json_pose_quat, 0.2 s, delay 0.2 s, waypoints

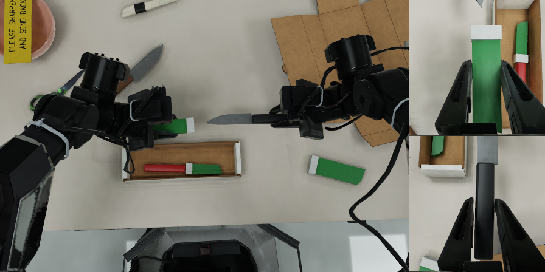R 379 -146 116, 1 70 -71, 100 -3 -1, 18. L 376 58 115, -1 -71 -71, -100 1 1, 27. Camera 202 5 909, 19 -1 -98, -7 -100 0
{"right": {"position": [0.379, -0.146, 0.116], "rotation": [0.267, -0.665, -0.643, -0.268], "gripper": 0.018}, "left": {"position": [0.376, 0.058, 0.115], "rotation": [0.273, 0.651, -0.656, 0.266], "gripper": 0.027}}

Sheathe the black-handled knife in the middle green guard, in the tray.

{"right": {"position": [0.376, -0.137, 0.118], "rotation": [0.271, -0.655, -0.652, -0.270], "gripper": 0.000}, "left": {"position": [0.378, 0.059, 0.117], "rotation": [0.271, 0.653, -0.654, 0.270], "gripper": 0.000}}
